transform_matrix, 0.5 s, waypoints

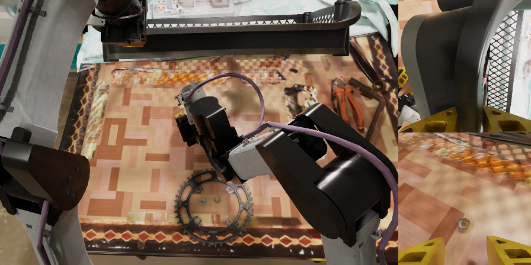R 414 62 39, 76 44 -49, 50 -87 0, 31. L 439 141 284, 43 0 -90, 90 -1 43, 15. Camera -1 -2 705, 48 5 -88, 2 -100 -4
right matrix: 0.423 0.501 0.755 0.414 0.246 -0.866 0.436 0.062 0.872 0.002 -0.489 0.039; gripper: 0.031
left matrix: 0.006 0.904 0.427 0.439 1.000 -0.009 0.004 0.141 0.008 0.427 -0.904 0.284; gripper: 0.015

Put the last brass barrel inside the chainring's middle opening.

right matrix: 0.418 0.504 0.756 0.443 0.249 -0.864 0.438 0.081 0.874 0.006 -0.486 0.011; gripper: 0.032
left matrix: 0.005 0.904 0.428 0.439 1.000 -0.007 0.002 0.141 0.005 0.428 -0.904 0.283; gripper: 0.008
